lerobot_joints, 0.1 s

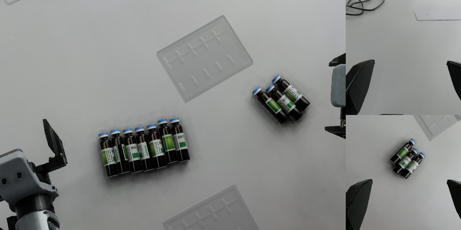R joints 11 -63 -37 -29 13 36 79, 204 -262 130, 37 39 -84, 84 -52 13, 82. L joints -16 9 6 -21 -8 40 -5, 358 155 71, 94 -10 -32, -10 -99 3, 82. Camera 153 8 848, 17 -8 -98, -44 -90 0
{"right_j1.pos": 11.1, "right_j2.pos": -63.1, "right_j3.pos": -36.7, "right_j4.pos": -28.6, "right_j5.pos": 13.0, "right_j6.pos": 36.5, "right_j7.pos": 78.6, "right_grip.pos": 100, "left_j1.pos": -16.3, "left_j2.pos": 9.1, "left_j3.pos": 6.4, "left_j4.pos": -21.4, "left_j5.pos": -8.0, "left_j6.pos": 40.3, "left_j7.pos": -4.9, "left_grip.pos": 100}

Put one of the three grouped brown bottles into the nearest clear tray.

{"right_j1.pos": -7.9, "right_j2.pos": -76.3, "right_j3.pos": -6.3, "right_j4.pos": -16.7, "right_j5.pos": 4.9, "right_j6.pos": 19.9, "right_j7.pos": 77.9, "right_grip.pos": 100, "left_j1.pos": -16.3, "left_j2.pos": 9.1, "left_j3.pos": 6.4, "left_j4.pos": -21.4, "left_j5.pos": -8.0, "left_j6.pos": 40.3, "left_j7.pos": -4.9, "left_grip.pos": 100}
